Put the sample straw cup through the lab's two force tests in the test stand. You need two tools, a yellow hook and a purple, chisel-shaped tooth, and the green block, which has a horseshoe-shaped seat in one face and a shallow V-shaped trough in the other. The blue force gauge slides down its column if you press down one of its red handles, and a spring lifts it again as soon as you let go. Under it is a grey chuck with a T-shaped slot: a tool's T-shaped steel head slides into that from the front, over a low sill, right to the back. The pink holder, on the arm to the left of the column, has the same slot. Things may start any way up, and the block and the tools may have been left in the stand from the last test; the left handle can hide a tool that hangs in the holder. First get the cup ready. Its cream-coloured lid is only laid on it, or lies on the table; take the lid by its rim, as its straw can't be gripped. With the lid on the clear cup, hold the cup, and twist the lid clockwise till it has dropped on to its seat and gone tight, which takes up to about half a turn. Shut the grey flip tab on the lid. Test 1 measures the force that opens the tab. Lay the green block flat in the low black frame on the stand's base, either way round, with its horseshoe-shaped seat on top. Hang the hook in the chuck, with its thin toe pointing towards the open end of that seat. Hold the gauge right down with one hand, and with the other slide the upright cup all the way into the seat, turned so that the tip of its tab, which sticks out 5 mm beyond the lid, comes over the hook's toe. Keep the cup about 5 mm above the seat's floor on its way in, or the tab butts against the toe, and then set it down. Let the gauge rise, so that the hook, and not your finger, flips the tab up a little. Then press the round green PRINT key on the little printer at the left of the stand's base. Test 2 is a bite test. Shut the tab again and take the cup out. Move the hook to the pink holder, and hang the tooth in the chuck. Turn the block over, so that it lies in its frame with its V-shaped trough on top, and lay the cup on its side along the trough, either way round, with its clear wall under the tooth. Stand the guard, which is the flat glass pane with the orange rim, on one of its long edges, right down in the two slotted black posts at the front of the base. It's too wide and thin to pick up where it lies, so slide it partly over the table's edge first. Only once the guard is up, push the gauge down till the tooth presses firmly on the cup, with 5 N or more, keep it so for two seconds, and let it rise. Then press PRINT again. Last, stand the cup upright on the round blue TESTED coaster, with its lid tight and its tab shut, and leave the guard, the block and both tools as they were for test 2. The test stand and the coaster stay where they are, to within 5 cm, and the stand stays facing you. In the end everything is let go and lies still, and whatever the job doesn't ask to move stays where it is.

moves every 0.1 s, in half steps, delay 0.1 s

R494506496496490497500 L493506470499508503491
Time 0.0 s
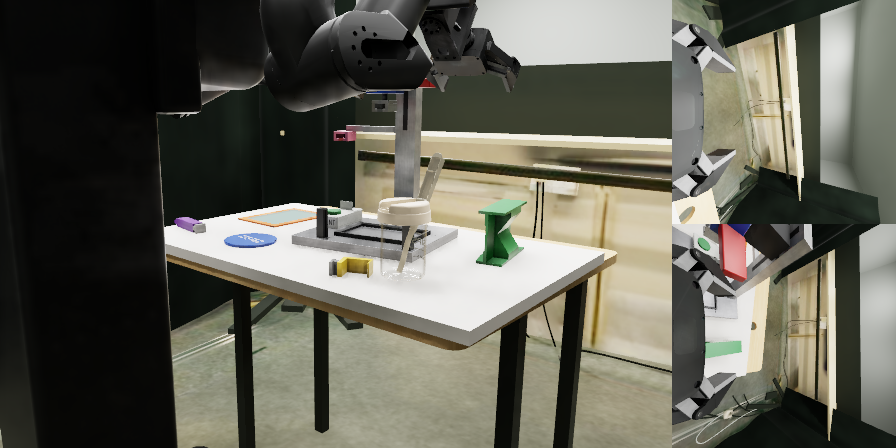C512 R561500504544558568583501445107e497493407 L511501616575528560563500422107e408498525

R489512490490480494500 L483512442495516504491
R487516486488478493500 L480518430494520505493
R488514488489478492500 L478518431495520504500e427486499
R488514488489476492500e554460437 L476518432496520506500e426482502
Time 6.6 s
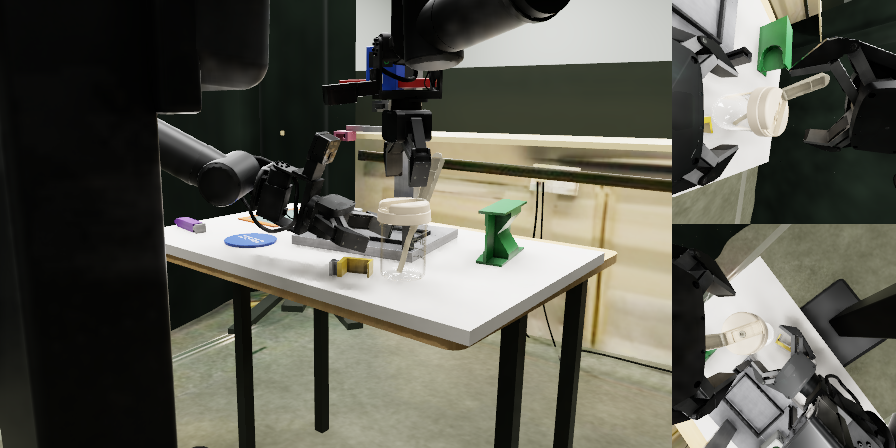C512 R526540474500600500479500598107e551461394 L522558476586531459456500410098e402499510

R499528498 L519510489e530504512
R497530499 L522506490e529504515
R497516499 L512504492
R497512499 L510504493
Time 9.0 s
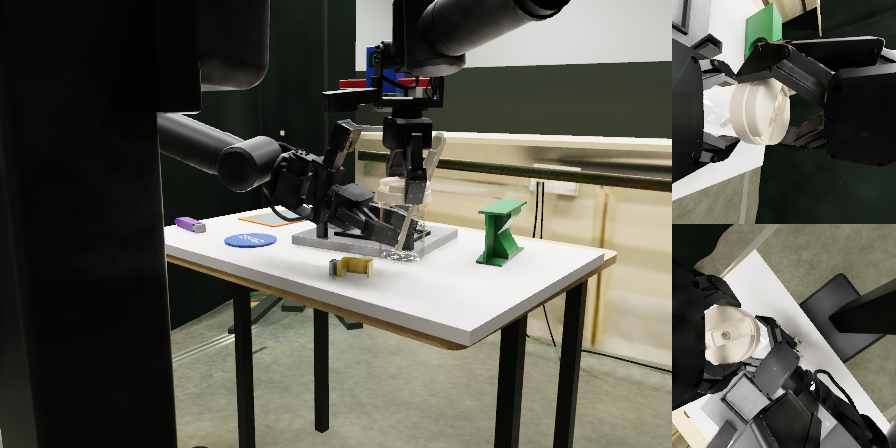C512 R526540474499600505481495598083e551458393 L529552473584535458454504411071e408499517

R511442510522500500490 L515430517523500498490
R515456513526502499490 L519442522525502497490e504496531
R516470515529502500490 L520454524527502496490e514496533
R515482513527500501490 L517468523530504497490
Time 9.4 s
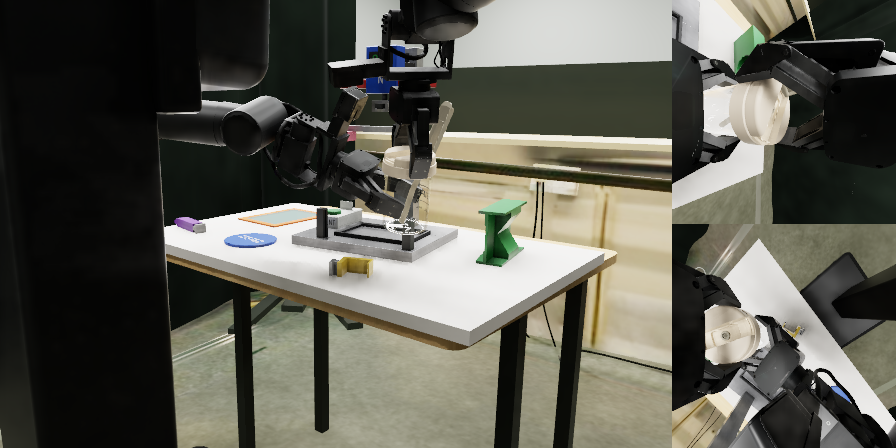C512 R529530477498597525483475595083e556442389 L532542478583543466454521414071e406498523

R515486513527500501490 L519470522528504498490
R517492516527500501490 L520476524526502499490
R516494515525500501490 L519480522526502499490
R516498515525502501490 L520482519528504498490
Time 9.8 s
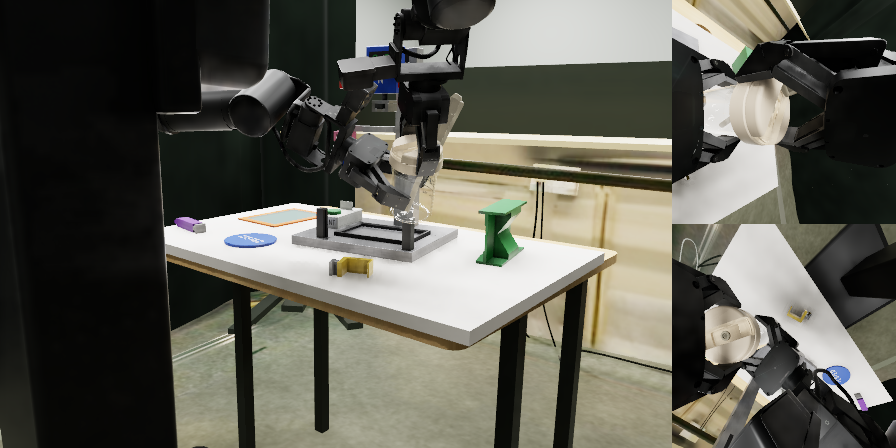C512 R532527480497590544484456588083e559431389 L535539485583550475453538420071e410498527

R518498514527502501490 L520480519528504498490
R511500508515500499490 L512484507515502499490
R510500506513500500490 L512486506513502498490
R510500513518500500490 L513488514517502499490
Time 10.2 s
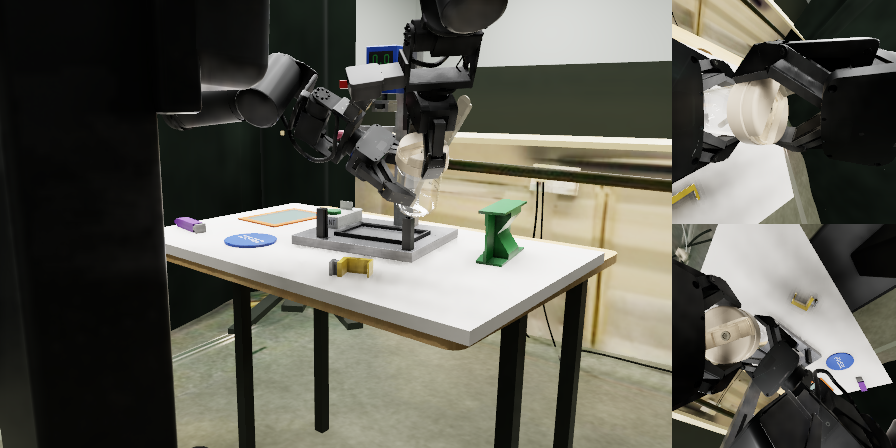C512 R534527483497582557485443581083e560427390 L537538489582554482452549428071e414497529

R511500510515500499490 L514486511517504499490
R506500504509500500490 L510486502510502498490
R504500505509500500490 L508488503508502498490
R505500506509500500490 L509490505508502498490
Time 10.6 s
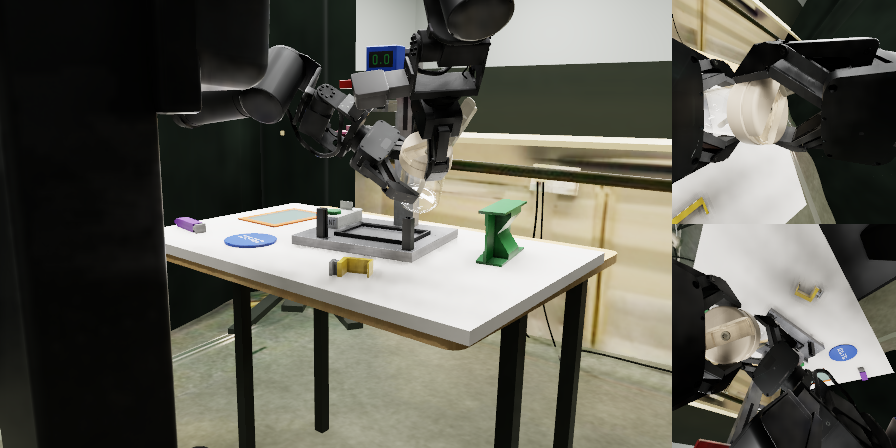C512 R536527484497577564486436576083e560427390 L538537491582556486451555433071e417497531

R508500507511500499490 L510488506511500499490
R508500507511500499490 L509490509511500499490
R506500508511500499490 L509488505510502498490e518494516
R504500505506500499490 L506490504508502498490e516494515
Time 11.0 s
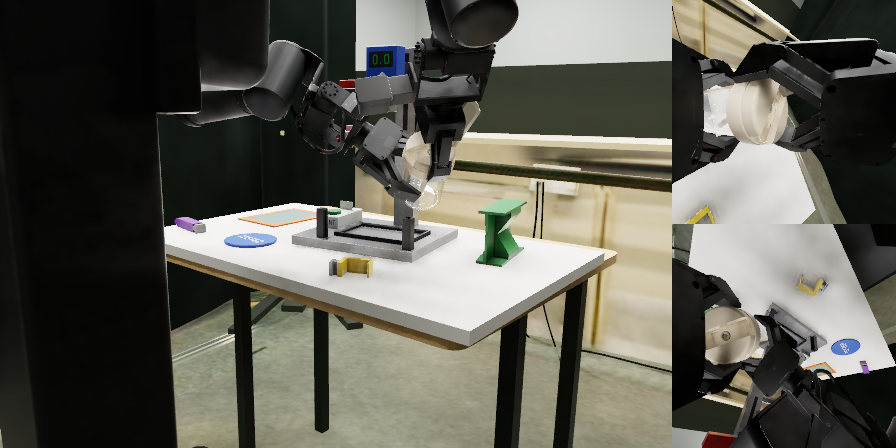C512 R537527486497572570487431571083e560427389 L540536493581557490450559437071e420496532

L505490497
L504492498
L504492498
L504492498
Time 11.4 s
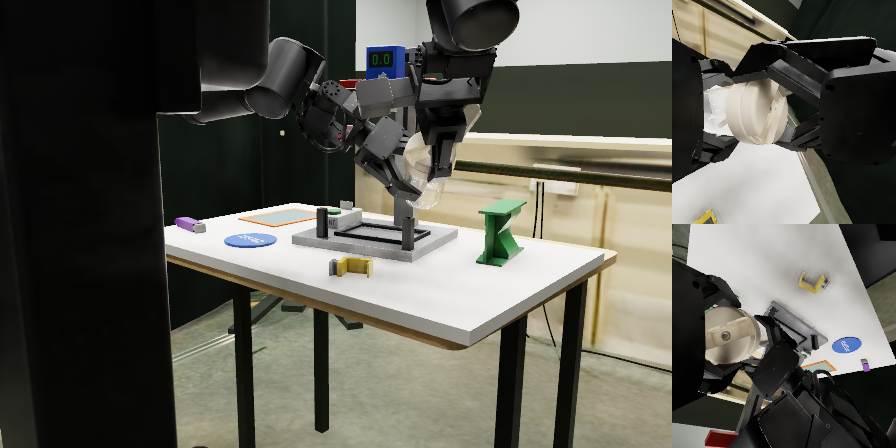C512 R537527486498571571486430570083e559428389 L540536493581557491450561439071e421496534

L504492498
L504492498
L504494498
L504494498
L502494499
L502496499
L502496499
L502496499
L502496499
L502496499
L502496499
L501496497
L501496497
R500504504 L501496497
R499508507 L501496497
R500508509 L503496496
R500508509 L504494494
R499506507 L503492492
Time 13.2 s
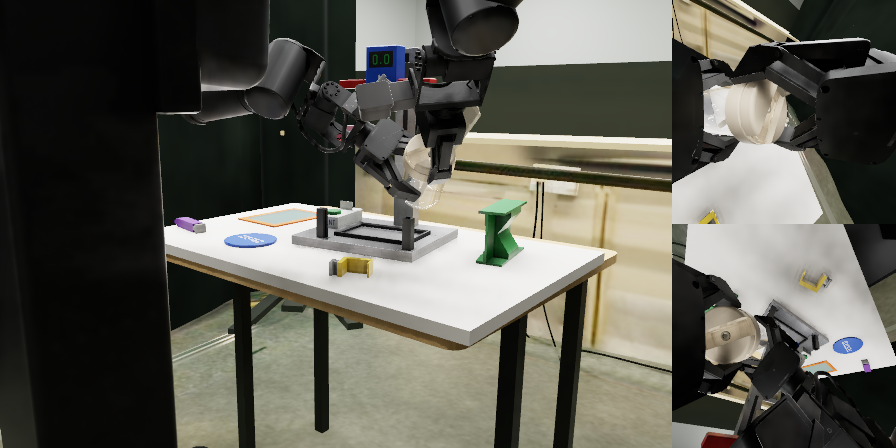C512 R537528487497571571486430570083e559430389 L540537494581558492450561439071e421496534

R499504503 L503490488
L505488487
L506488484
L506488484
L505488487
L504488485
L506488484
L506488484
L504488485
L504488485
L506488484
L506488484
R501502502500512513490 L504488485
R501504502499526527490 L504488485
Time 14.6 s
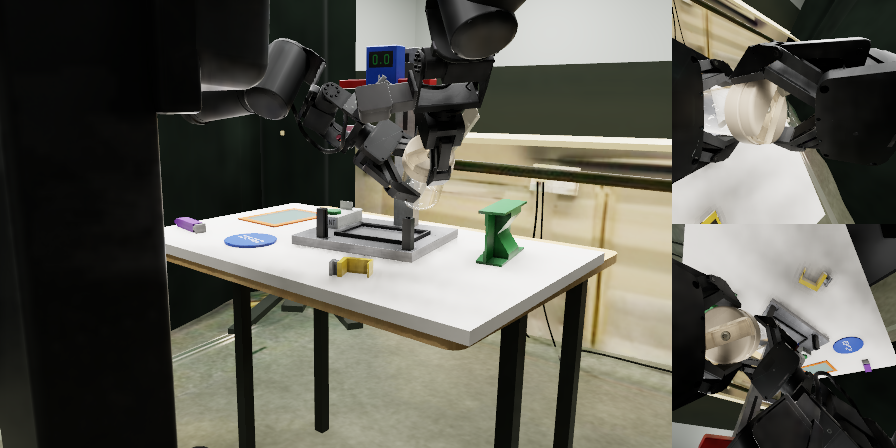C512 R537528488497570571491429570083e558432388 L540537495581559492450561439071e421496534

R501504502498534534490 L506486484
R500502500497538537490 L506486484
R500502500499538536490 L506486484497502495490
R500502500499538536490 L507484483497502495490
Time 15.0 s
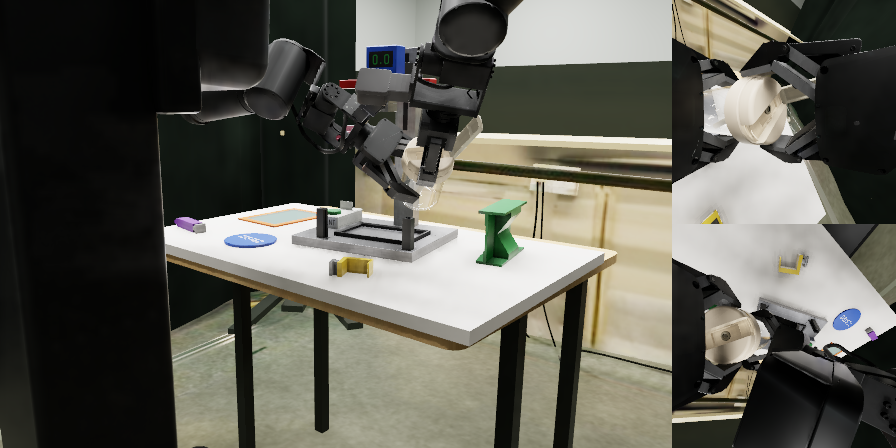C512 R537529488497570571524431569083e558432388 L539538495581559492450561439071e421496534

R500502500499522521490 L507484483
R503500501500504504490 L508484485
L508484485
L508484485
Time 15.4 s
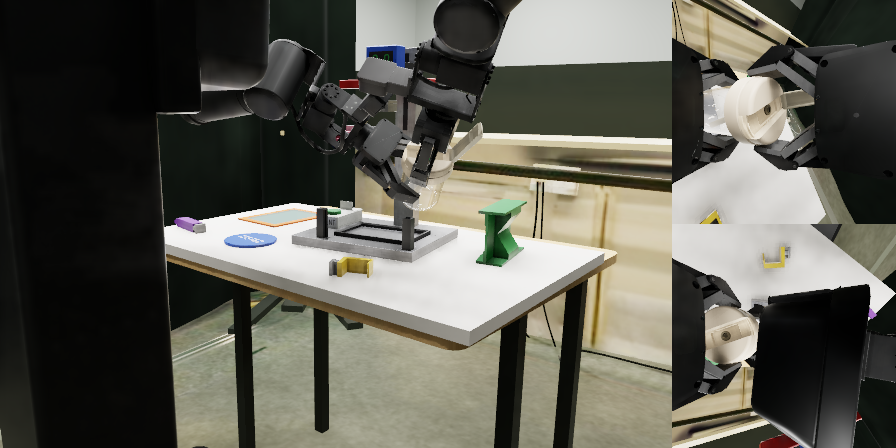C512 R537529488497570571540435565083e559432389 L539538495581559493450561439071e421496534

L506486484
L506486484
L507486483
L506486484
L506486484
L506486484
L506486484
L506486484
L506486484
R500502500499516516490 L506486484
R500502500499530529490 L506486484
R500502500498532532490 L507486483
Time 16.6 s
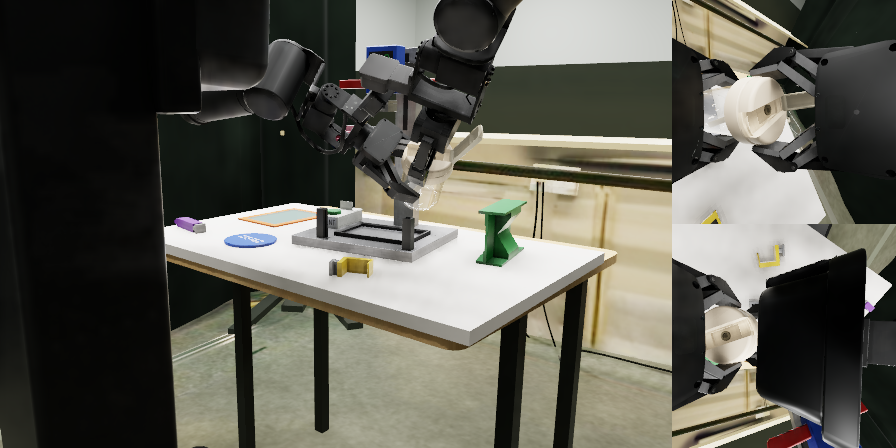C512 R537529488497570572550439562083e559432389 L539537495581558493450561439071e421496534

R500502500498532532490 L507486483
R500502500499532531490 L506484484
R498502501500532533490 L505488487
R497502499499518521490 L505490491
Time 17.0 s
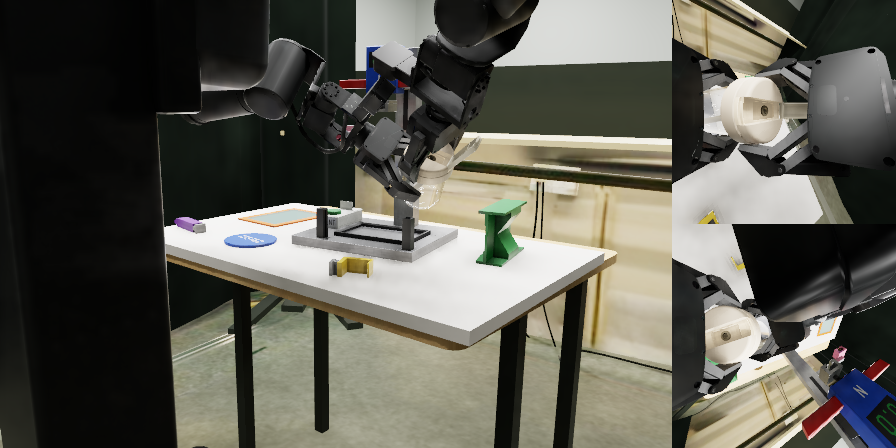C512 R537529488497570572576455547083e559432389 L540537494581558492450561439071e421496534

R497502499498504505490 L503492492
L505492491
L505492491
L503492492
L503492492
L505492491
L505492491
L503492492
L503492492
L505492491
L505492491
L503492492
R496500497499520521490 L503492492
R496498497499540540490 L505492491
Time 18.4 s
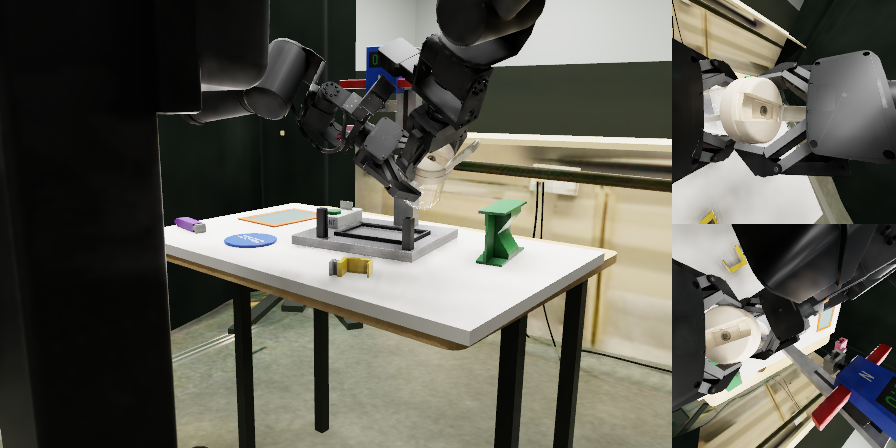C512 R537529488497570572583462540083e559432389 L540536494581558492450561439071e421496534

R497498495497544546490 L503492492
R496498495497544546490 L504494494
R496500497499544545490 L502494495
R495502498500544547490 L502496495
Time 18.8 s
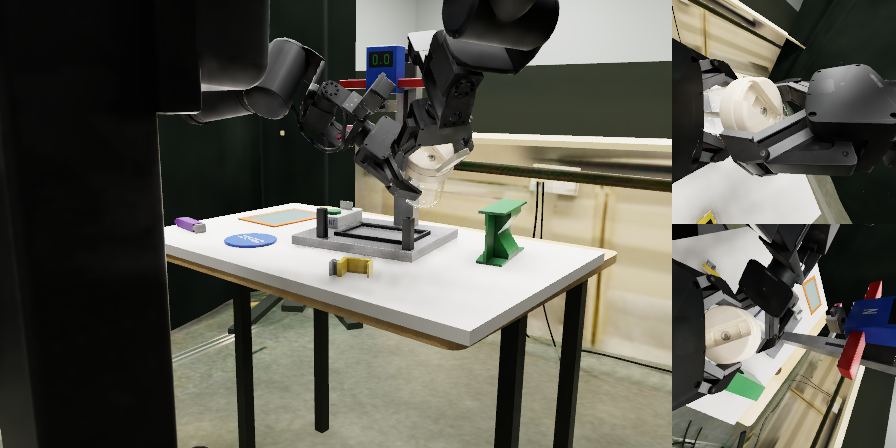C512 R537528488498570572600497506083e559431389 L540536494582557491450561439071e421496534

R495502498498544547490 L502498495
R492502497498544547490 L502498495
R493500499498544547490 L502498495
R493502499498544547490 L502498495
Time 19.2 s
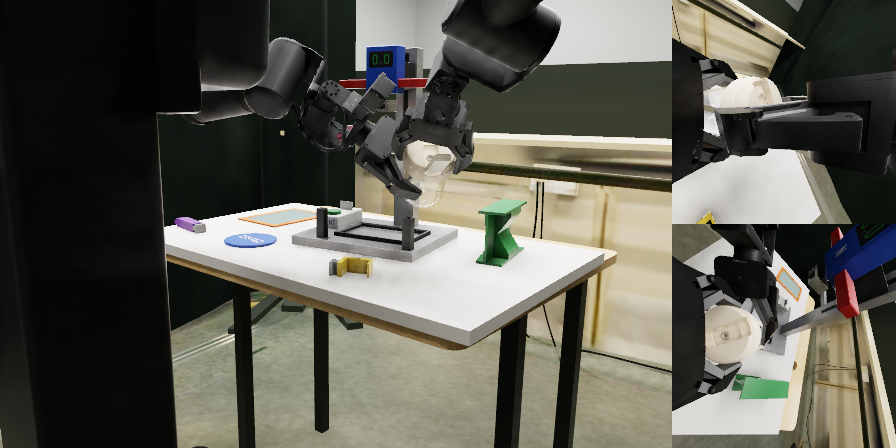C512 R538528488498569572594527477083e558432388 L540536494582557491451562439071e421496534

R491500500498544547490 L500498496
R491500500498544547490 L500498496
R491500500500544547490 L500498496
R491498500500546547490 L500498496
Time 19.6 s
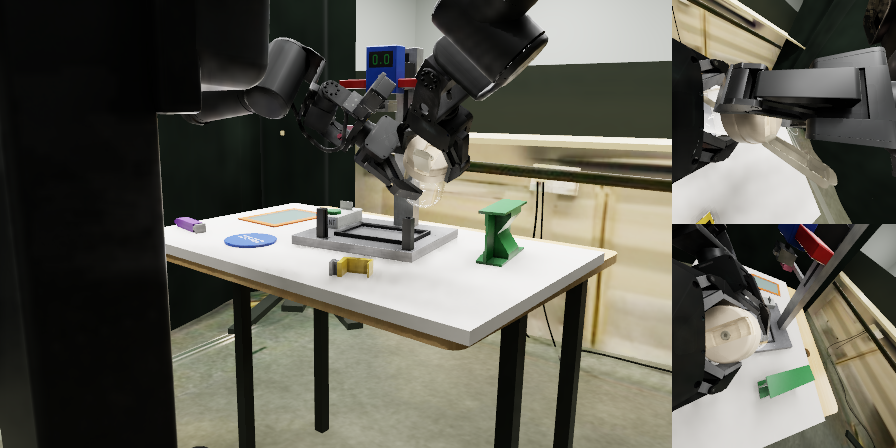C512 R538529488498570572567554449083e558433388 L540536494582557491451562439071e421496534

R491498500498546547490 L500498496
R490498502498544547490
R491498504500524529490
R491496504502506508490
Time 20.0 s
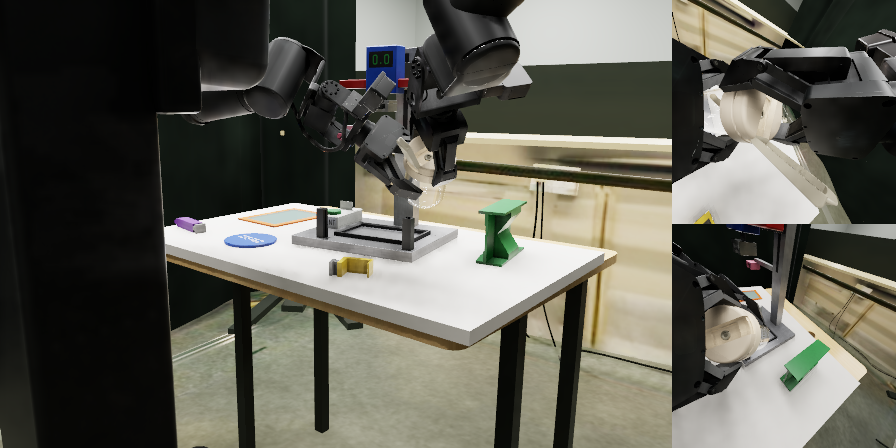C512 R538529487499570571528568433083e557434388 L540535493582557491450561439071e421496533

R493496503
R493496503
R493496503
R493496503
R493496503
R493496503
R493498503
R493498503
R492498502
R494498501
R494498501
R495498503
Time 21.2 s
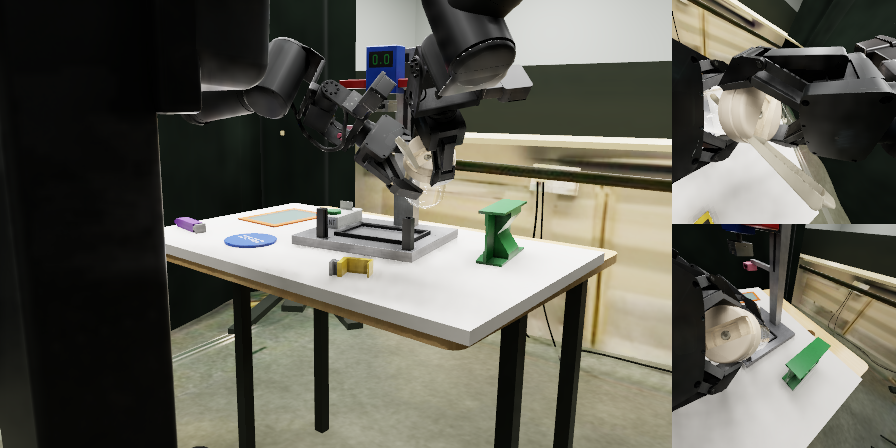C512 R537529488499570571526569432083e557434387 L540535493582557491451561439071e421496533

R495498503
R494498501
R494498501
R495498503
R497498499500498500518
R499498498500500500518
R501500497500500500514
R506506495497500499505 L496508506
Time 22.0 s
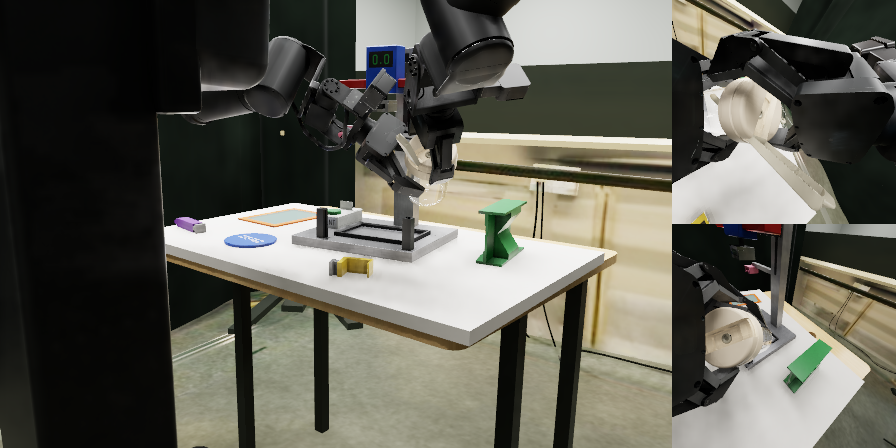C512 R536528488498569572525570433098e558433388 L541534492582556490451562438071e421496533

R509488476 L496508506
R510472460 L496506506
R504458443496500497460 L498506505
R501452431496498497460
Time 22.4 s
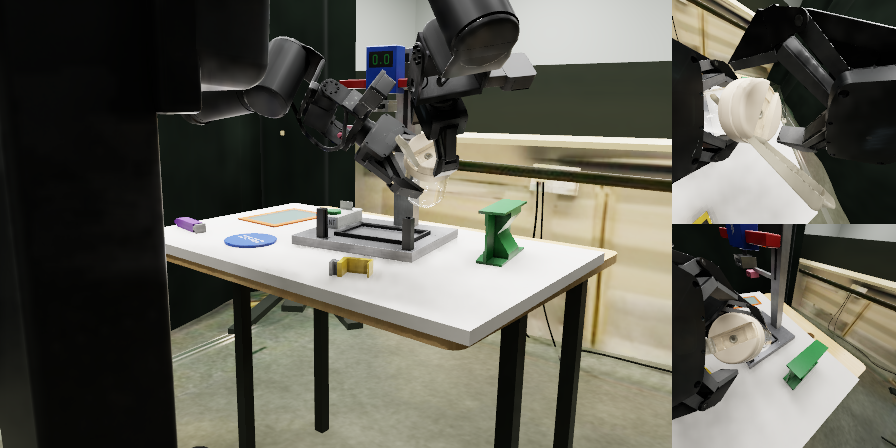C512 R537523484499569573525571434096e560424391 L540535493582556491451562438071e421496533

R493454424496496495460
R490458423494496492460
R480468425494494492460
R477476429496492491460
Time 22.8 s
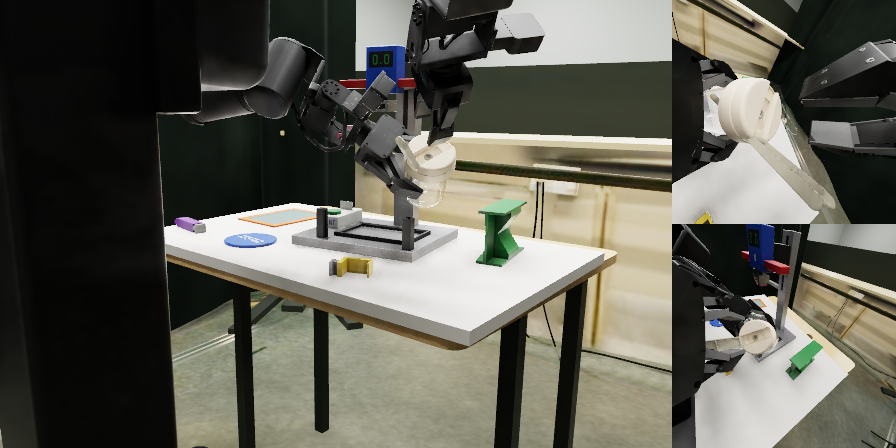C512 R535512471499568573529570435040e563405399 L540535493582557491451562438071e421496533

R468496438497488488469
R459512446495486485483
R451526452494486483500
R452532459495486485500
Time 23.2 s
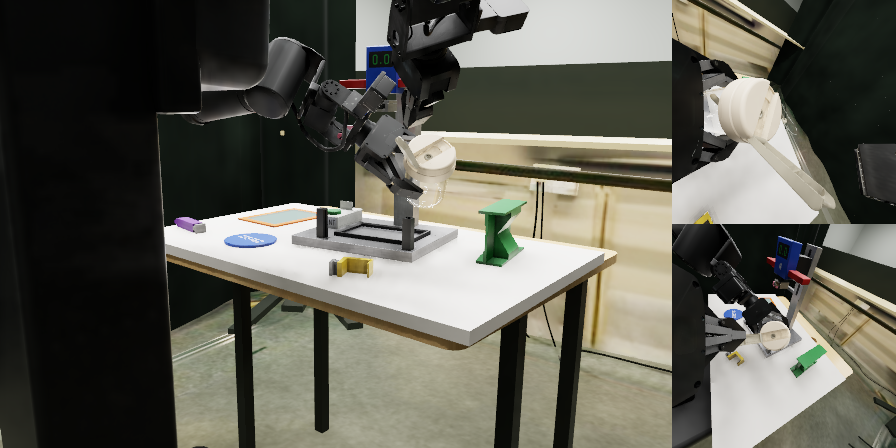C512 R527510462499569573543566438000e563405399 L540535493582557491451561438071e421496533

R472526469496492491500
R479524479498494490500
R477524484499492489500
R482522484498494492500
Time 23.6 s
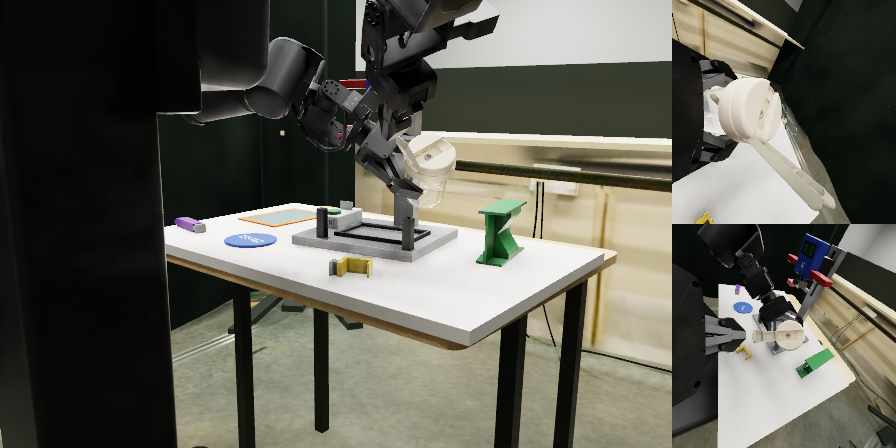C512 R519514458499569572552562441000e562414393 L540535493582557491451561438071e421496533

R489520490497494495500
R490520498496496497500
R498520505
R502516508
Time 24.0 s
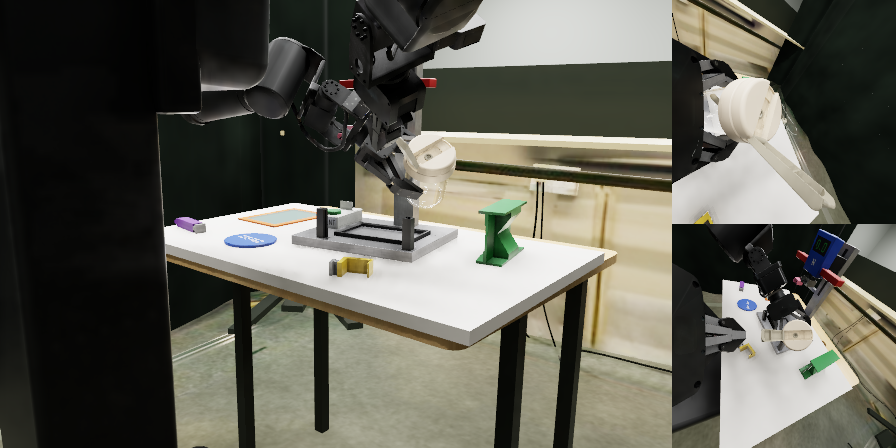C512 R516518458499570572554561442000e560420389 L540535493582557491451561438071e421496533

R505514506
R504514505
R504514505
R504514505
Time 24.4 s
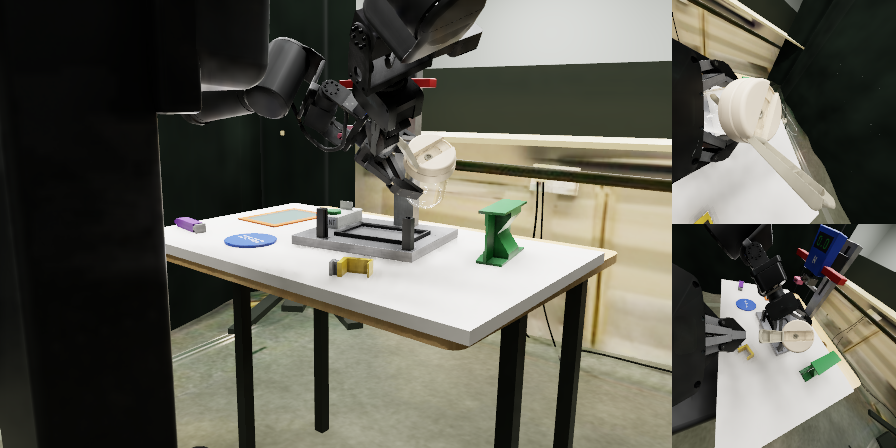C512 R516519459499569572555561442000e559422388 L540535493582557491451561438071e421496533

R504514503
R504510498
R505506496
R505506496
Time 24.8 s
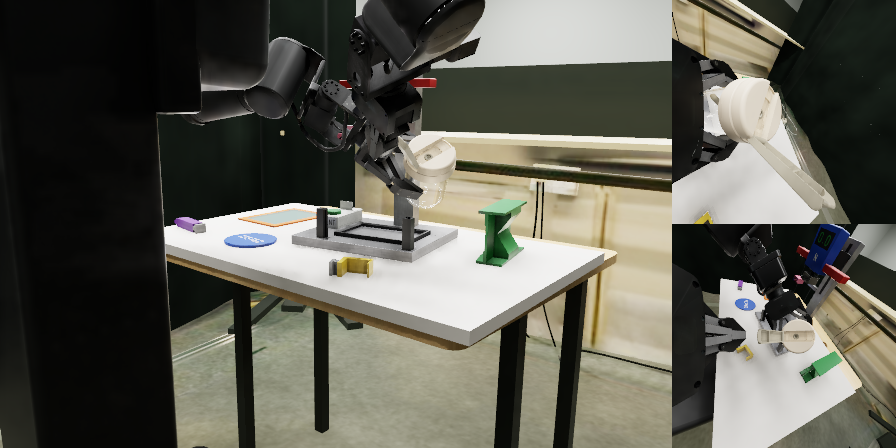C512 R516521461499569572555561442000e558423388 L540535493582557491451561438071e421496533

R505506496
R504506494
R504506494
R504506494
R504506494
R504506494
R503504496
hold
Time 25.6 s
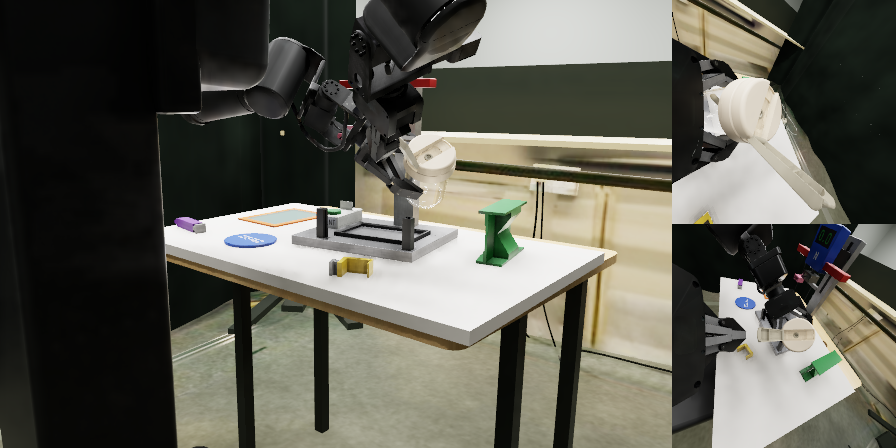C512 R516521460499570572555560442000e558423388 L540535493582557491451561438071e421496533

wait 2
R506512513
R508524527
R510516526
R510504515
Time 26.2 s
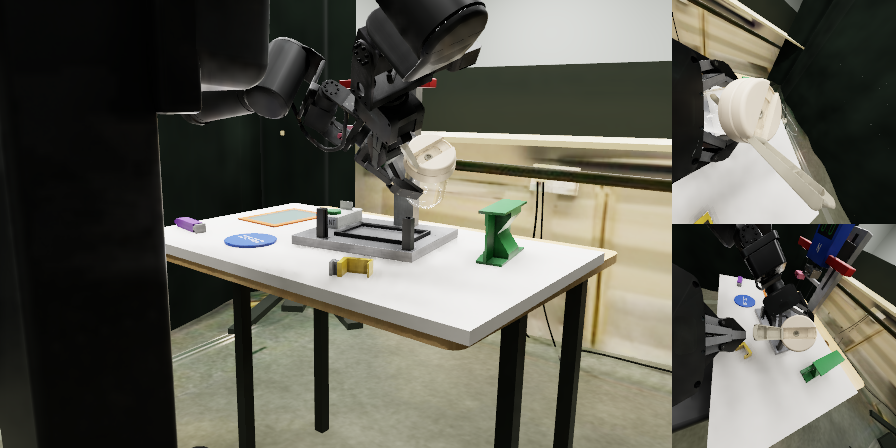C512 R517524463499570571555560442000e558425387 L540535493582557491451561438071e421496533

R509496509
R510492506
R521480508
R534468506
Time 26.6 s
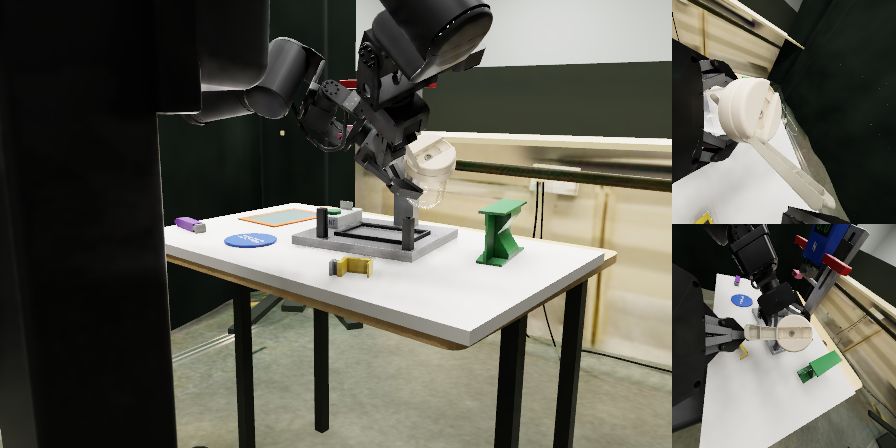C512 R519524464499570571555560442000e559424388 L540535493582557491451561438071e421496533

R541462512
R543466515
R542470522
R542474527
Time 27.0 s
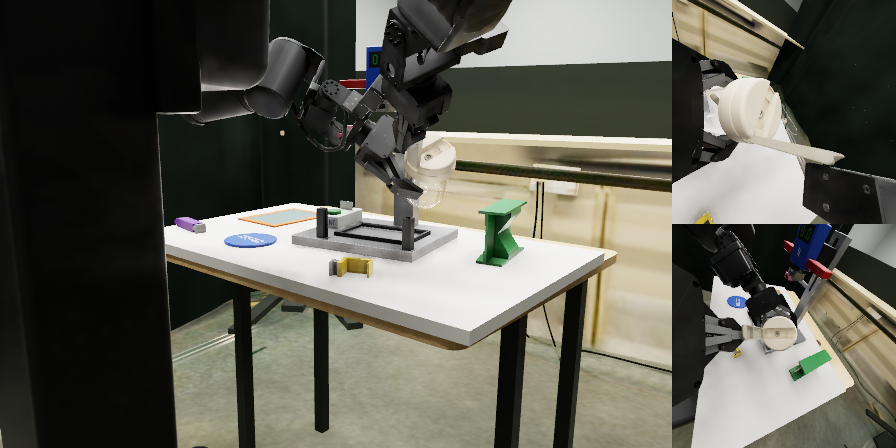C512 R528517466499571571555560441000e562413394 L540535493582557491451561438071e421496533

R538482533
R538490537
R534498544
R530504545
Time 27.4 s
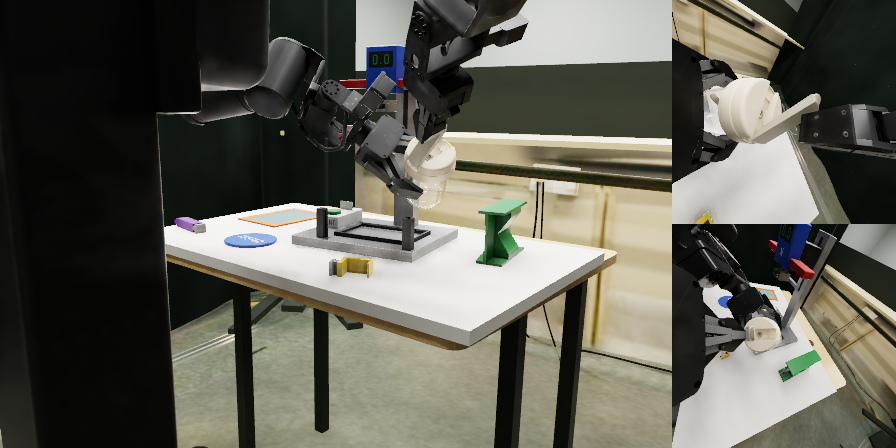C512 R535516472499571571555560441000e563408397 L540535493582557491451561438071e421496533

R527508543
R522510538
R519508531
R510502517
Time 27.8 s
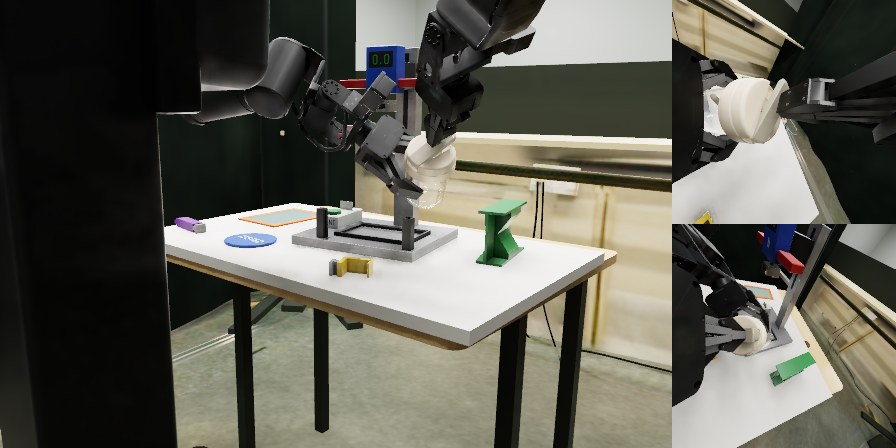C512 R540518480499570571555560442000e563412395 L540535493582557491451561438071e421496533

R509504514
R506508513
R507506514
R506504513
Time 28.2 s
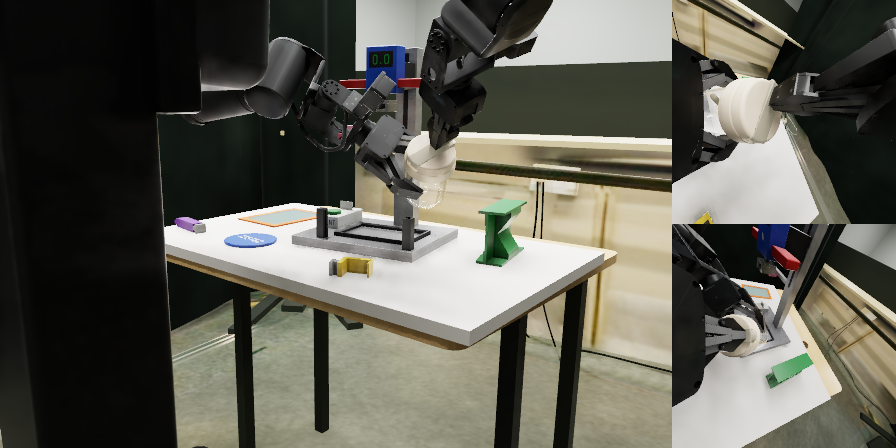C512 R541519482499570571556560442000e563414394 L540535493582557491451561438071e421496533

R507504510
R505504511 L500498496
R505506511 L501496493
R505508511 L502494490
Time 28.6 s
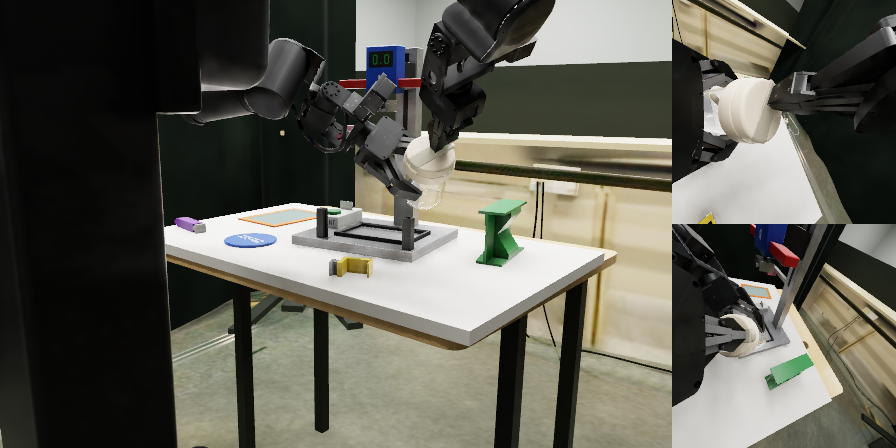C512 R541520484498570571555560442000e562417393 L540536494582557492451561438071e421496534

R504504509 L501492488
R504500505 L502488486
R506498504 L503486483
R506498504 L503486483
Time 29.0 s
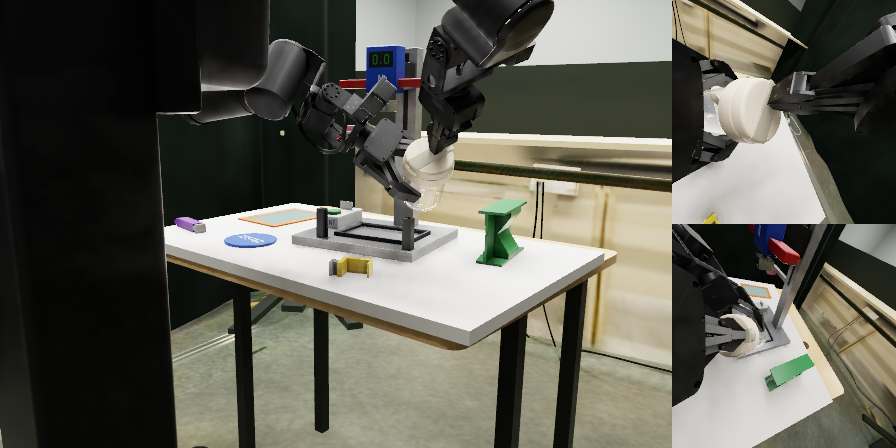C512 R541521485498570571555560442000e562418393 L540537495581558493451561438071e421496534

R506498504 L503486483
R505498502 L503486483
R505498502 L503486483
R506498504 L503486483
R506498504 L503486483
R505498502 L503488483
R505498502 L503488483
R506498504 L503486483
R506498504 L503486483
R506484490 L503488483
R507470477 L503488483
R503456461 L503492488
R498452450
R501464460
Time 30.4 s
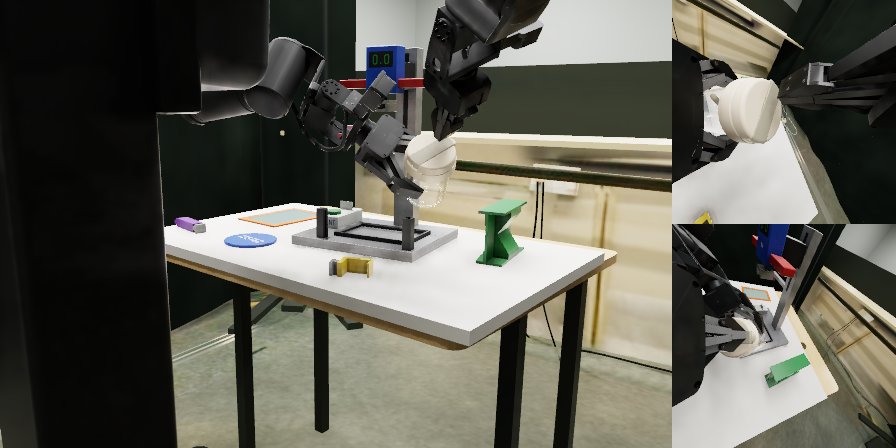C512 R542513478499569572556560443000e563406398 L541535492582556490451562439071e421496533

R504480476 L497502504
R506486488497500499500 L497502504
R506492495 L485504487484502503490
R506496499499498498500 L471506472469506504490
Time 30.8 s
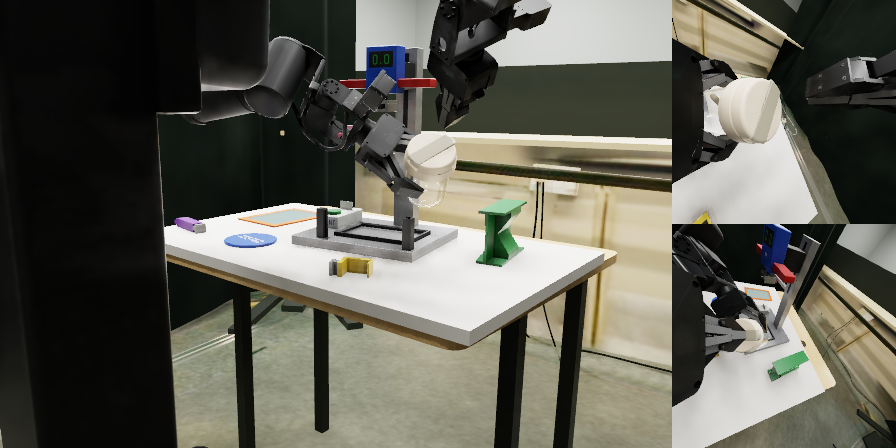C512 R543510475499571571556559442000e562397401 L540535491582556487449558436071e419496533

R510506506494496496500 L465510468463506502490
R519514513488494494500 L465510468465504501490
R531526532485490492500 L475516470470502503490
R539536541481488489500 L482522471473502504490
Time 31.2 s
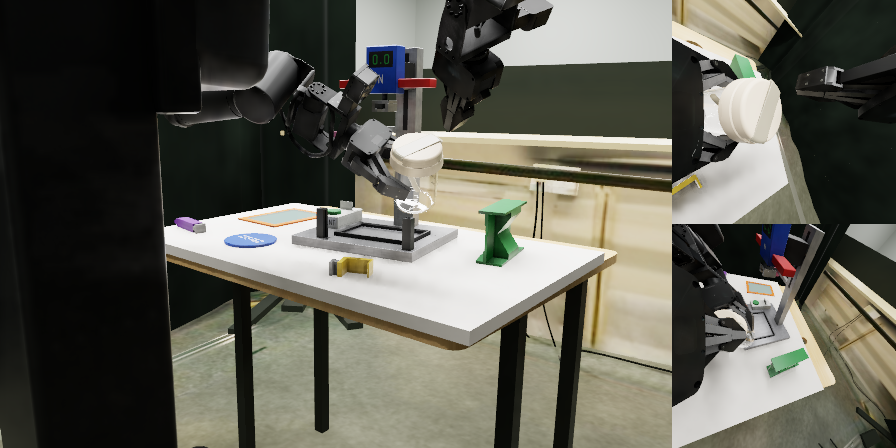C512 R547514476499577564560551439000e563398402 L534536483580551469446540426071e412496532

R540534547484488490500 L485522474477502502490
R540534547482490491500 L488528470477502502490
R540538547480490490500e512582483 L492536464475504503490
R538534548482488491500e508594480 L494536463477504502490
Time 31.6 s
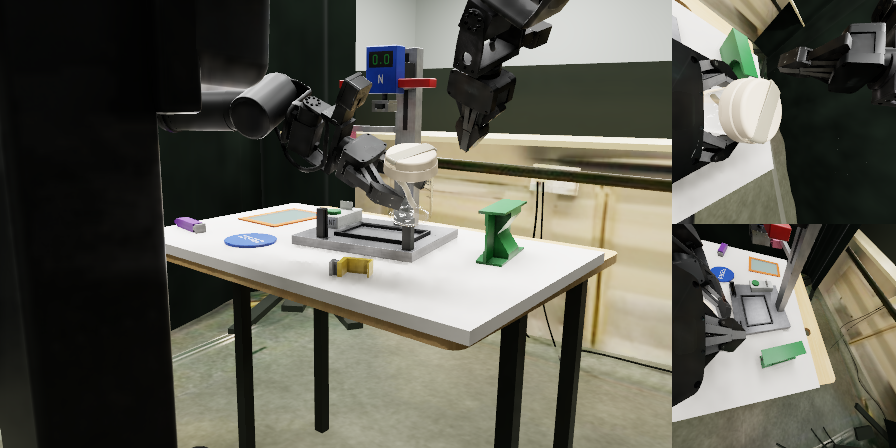C512 R554522485500587550569536438000e566408403 L532540475579545457443526422071e410497529

R540532547485490492540 L496538460478504504490
R528520531493496494540 L498526477486502504490
R522530527488492494540 L499528474486502502490
R527538529481490493540 L500532462479502501490
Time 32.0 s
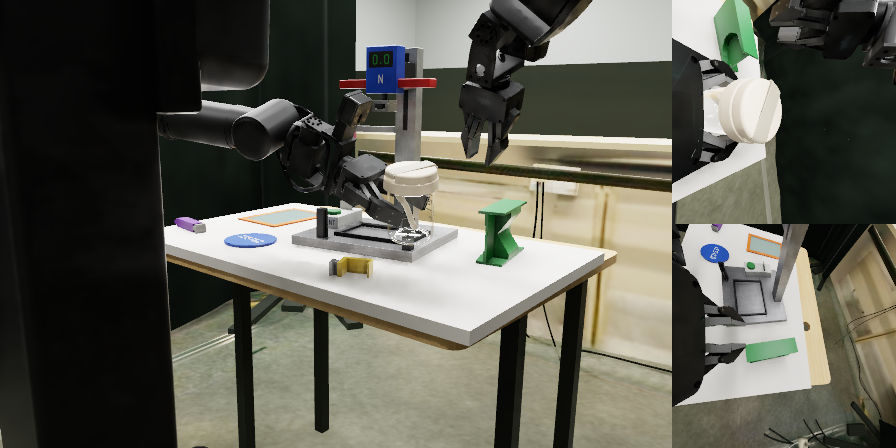C512 R561528491501591542574527438041e570417410 L532545469577539450441515421071e412498525

R537540545480488490540 L496542464482502504490
R537544540480488490528 L498538472486502504490
R534540539482488491513 L498532477488502503490e524502491
R519526522487492495500 L498522486492502502490e517500499
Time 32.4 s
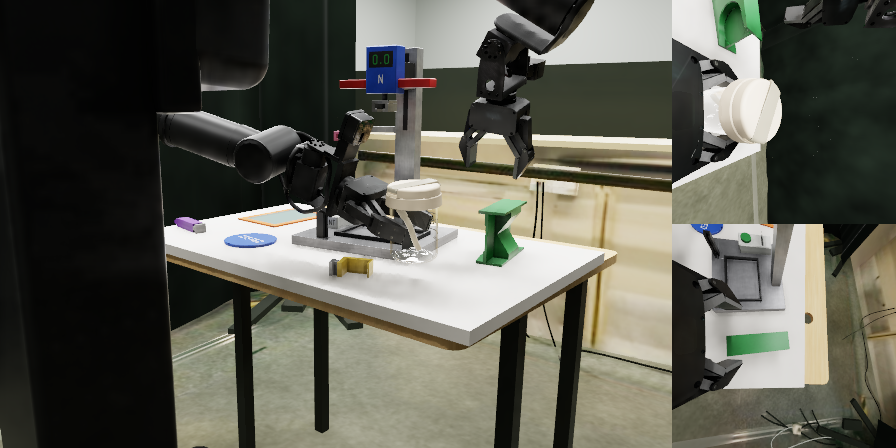C512 R568534499505595530580515441079e574413430 L532551463576535445440506420071e416499521

R516520519489494496500 L498520496
R518522518489496496500 L501516502
R517520521491494495500 L500516500
R511516515492496497500 L500514500
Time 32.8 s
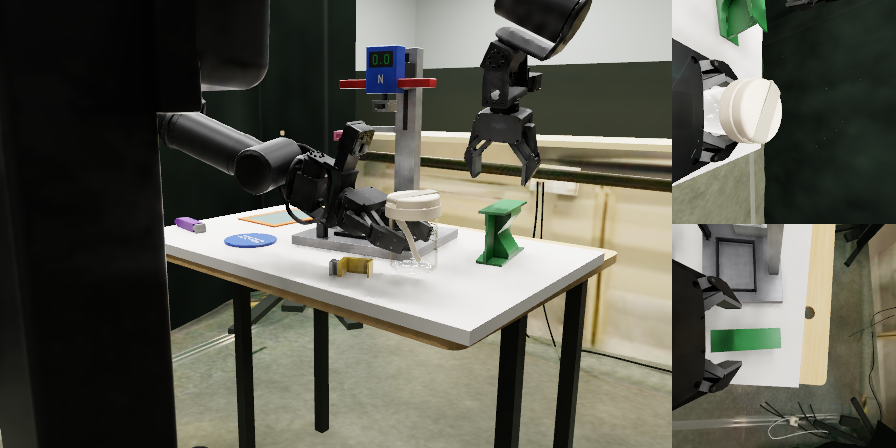C512 R572539503507597522583507444081e574414442 L531554461575533444439504421071e418499521

R510514511494496496500 L500512500
R509512509496496497500 L498510501
R505510506495498498500 L498508501e510498511
R506508508 L500508500e510498511
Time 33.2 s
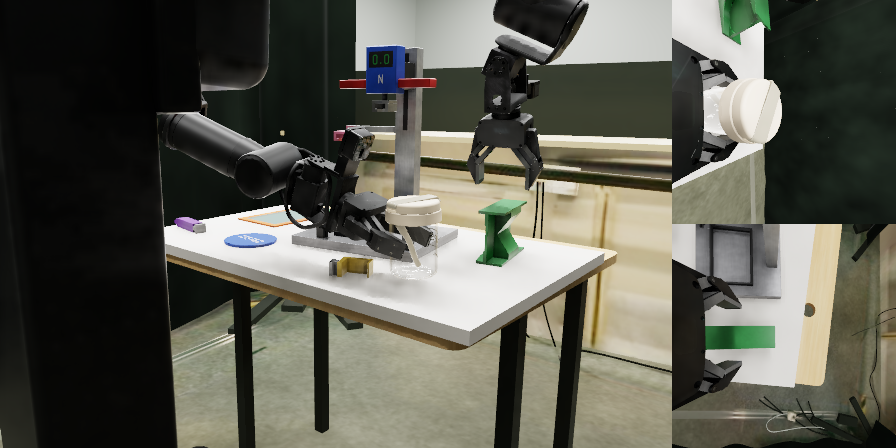C512 R574541505509598518584503446081e574415448 L531556461576533444439504421071e419499520

R507508510497498499500 L499508503
R505508506495496498500 L499508503
R503506505 L501504502
R500504504e502508499 L501504502
